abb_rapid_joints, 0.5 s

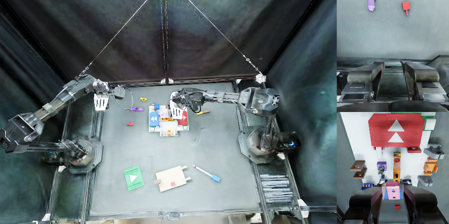R joints -25 19 2 9 52 153, 180 -2 88, 2 29 -96, -100 2 -1, 24. L joints 51 -16 28 1 79 48, 201 315 171, -1 0 -100, -100 -2 1, 25. Camera -269 8 1036, 44 -1 -90, -5 -100 -2
T_ROB_R: MoveAbsJ [-24.9,19.4,2.4,8.6,51.6,152.7], vmax, fine, tool0;
T_ROB_R: g_MoveTo 23.7;
T_ROB_L: MoveAbsJ [50.8,-16.5,28.4,0.5,78.8,48.3], vmax, fine, tool0;
T_ROB_L: g_MoveTo 25.4;

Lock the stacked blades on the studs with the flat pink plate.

T_ROB_R: MoveAbsJ [-23.9,20.9,3.1,8.5,52.1,153.4], vmax, fine, tool0;
T_ROB_R: g_MoveTo 0.0;
T_ROB_L: g_MoveTo 26.0;
